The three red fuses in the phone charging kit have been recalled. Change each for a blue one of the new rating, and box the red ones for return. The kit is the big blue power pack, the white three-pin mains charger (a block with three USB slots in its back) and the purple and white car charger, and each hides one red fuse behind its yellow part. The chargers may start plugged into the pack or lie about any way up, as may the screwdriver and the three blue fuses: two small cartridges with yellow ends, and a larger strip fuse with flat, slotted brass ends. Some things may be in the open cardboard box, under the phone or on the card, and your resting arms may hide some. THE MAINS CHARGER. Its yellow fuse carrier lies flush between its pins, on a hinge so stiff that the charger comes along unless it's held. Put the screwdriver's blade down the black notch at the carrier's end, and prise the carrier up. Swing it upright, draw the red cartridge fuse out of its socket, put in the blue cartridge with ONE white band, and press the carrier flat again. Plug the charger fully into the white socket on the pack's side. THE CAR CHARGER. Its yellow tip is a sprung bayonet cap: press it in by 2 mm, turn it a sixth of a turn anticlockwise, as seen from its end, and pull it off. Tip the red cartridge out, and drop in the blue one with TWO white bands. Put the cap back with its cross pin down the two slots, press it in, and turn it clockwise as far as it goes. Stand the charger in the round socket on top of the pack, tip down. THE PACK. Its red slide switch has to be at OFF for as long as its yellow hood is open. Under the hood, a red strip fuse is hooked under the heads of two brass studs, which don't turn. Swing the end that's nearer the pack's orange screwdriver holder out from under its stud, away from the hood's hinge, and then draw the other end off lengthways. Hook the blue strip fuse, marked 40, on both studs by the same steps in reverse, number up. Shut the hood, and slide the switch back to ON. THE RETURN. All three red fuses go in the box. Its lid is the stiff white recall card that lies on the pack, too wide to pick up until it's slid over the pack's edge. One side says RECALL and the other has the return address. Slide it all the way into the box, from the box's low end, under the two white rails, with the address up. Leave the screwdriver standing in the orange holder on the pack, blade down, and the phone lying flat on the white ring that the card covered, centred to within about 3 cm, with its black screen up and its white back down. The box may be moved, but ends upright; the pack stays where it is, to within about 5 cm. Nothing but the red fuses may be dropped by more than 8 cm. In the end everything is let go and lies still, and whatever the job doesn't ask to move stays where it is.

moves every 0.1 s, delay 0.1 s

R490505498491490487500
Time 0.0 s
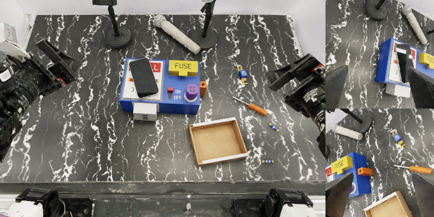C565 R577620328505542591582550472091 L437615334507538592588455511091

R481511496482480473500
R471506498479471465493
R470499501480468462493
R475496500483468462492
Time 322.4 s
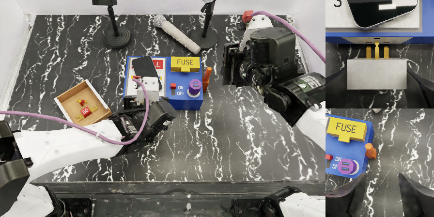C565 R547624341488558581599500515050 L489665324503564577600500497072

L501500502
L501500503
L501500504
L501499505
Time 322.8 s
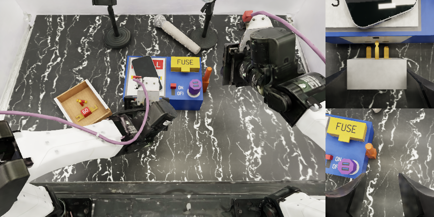C565 R547624341488558581599500515050 L489665324503564577600501496072

L501498506
L501498506
L501498506
L502499505
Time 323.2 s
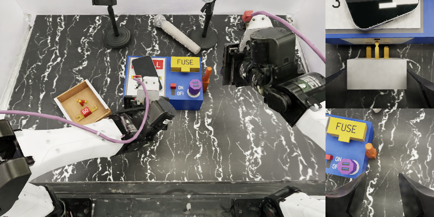C565 R547624341488558581599500515050 L489665325503564577600501496072

L502500505
L502500505
L502500505
L502500505
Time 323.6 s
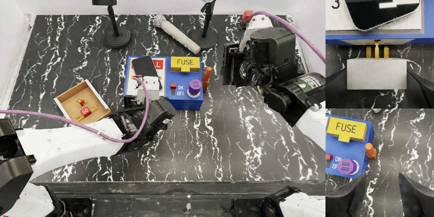C565 R547624341488558581599500515050 L489666325503564576600501496072

L502500506
L502500506501499498490
L501500507
L501498507
L501497507
L501497507
L501497507501499497490
L501497507501498497490
L501497507501498497490
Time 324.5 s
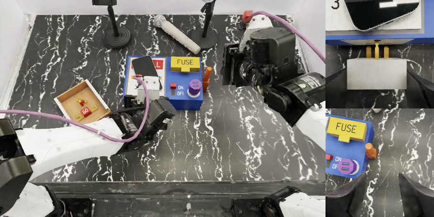C565 R547624341488558581599500515050 L489666325503565576600502495072

L502497507501498497490
L502497507502498497490
L501497507502498497490
L502497507502498497490
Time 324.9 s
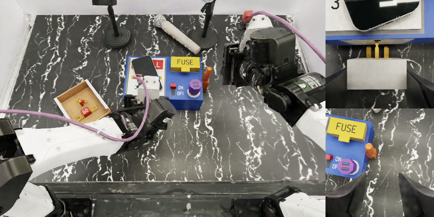C565 R547624341488558581599500515050 L489666325503565576600502495072

L502497502502498497490
L502497497502498497490
L502498493502498497490
L502498489502499497490
L501497490502499498490
L500498491502499498490
L498498493502498498490
L496498495502497498490
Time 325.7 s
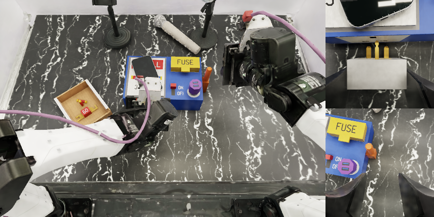C565 R547624341488558581599500515050 L490666324504565576600501494072

L496498495502497499490
L496498495502498499490
L496498495502498499490
L495497497
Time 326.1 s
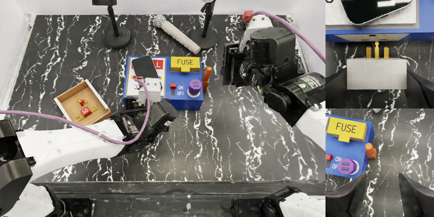C565 R547624341488558581599500515050 L490666323504565576600500495072

L497496500
L499496502
hold
hold
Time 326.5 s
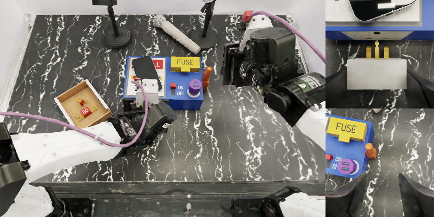C565 R547624341488558581599500515050 L489665323503564577600499497072

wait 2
L501500504
L501498507
L501498508
L503498508
L503498509
L503497509
L504497509
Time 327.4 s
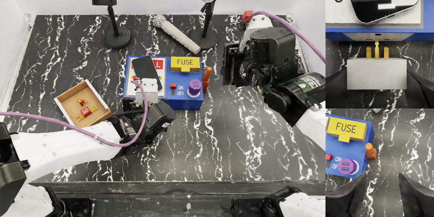C565 R547624341488558581599500515050 L488665323503564577600499497072

L505498509
L505498509
L505499509
L506500509
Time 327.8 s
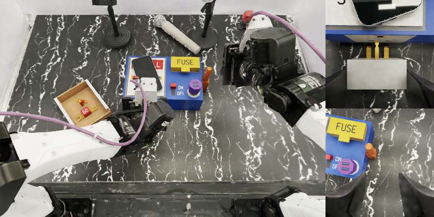C565 R547624341488558581599500515050 L488665324502563577600499498072

L506501508
L506502507
L506503507
L505503507
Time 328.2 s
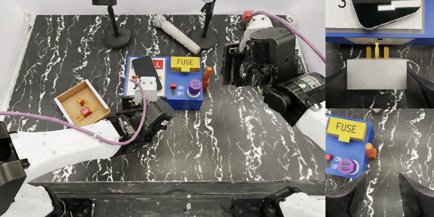C565 R547624341488558581599500515050 L488664325503563578600498498072

L505504507
L504504508
L504504508498502502490
L504502508
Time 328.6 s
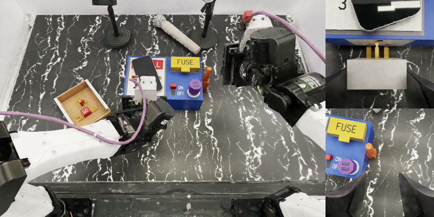C565 R547624341488558581599500515050 L488664325502563578600498498072

L505500507498502501490
L505500507
L505500507
L505500507
L505500507
L505500507
L505500507
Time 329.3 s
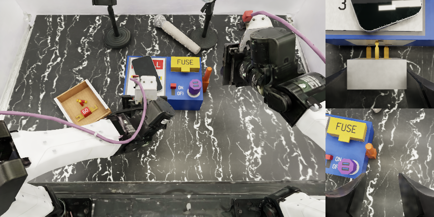C565 R547624341488558581599500515050 L488665325502564577600500497072

L505500507
L503499505
L501498501
L501498499
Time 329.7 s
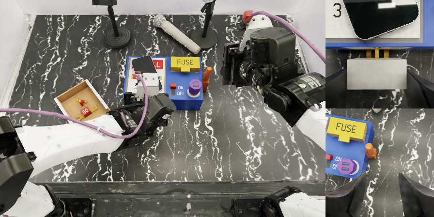C565 R547624341488558581599500515050 L489665327503565576600500497072

L501498499
L501499499
L501499499
L501499499
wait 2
L501499503
L502499508501500499490
L502499511
L503499514
L503500517
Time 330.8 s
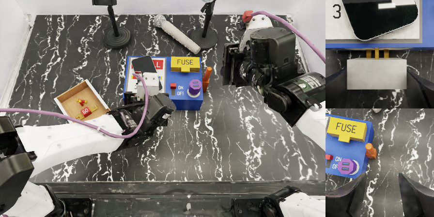C565 R547624341488558581599500515050 L489665328503564577600500496072

L502500517
L502500513
L502500509
L502500506
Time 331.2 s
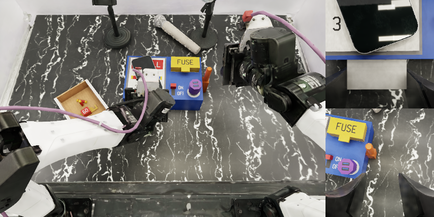C565 R547624341488558581599500515050 L489665331503564577600500496072

L502500506
L502500506
L502500506
L502500506
L502500506
L502500506
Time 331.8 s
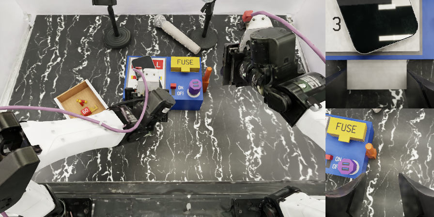C565 R547624341488558581599500515050 L489665331503564577600500496072

L502500506
L499502502500500501517
L496505499498499503517
L492493490497499504516
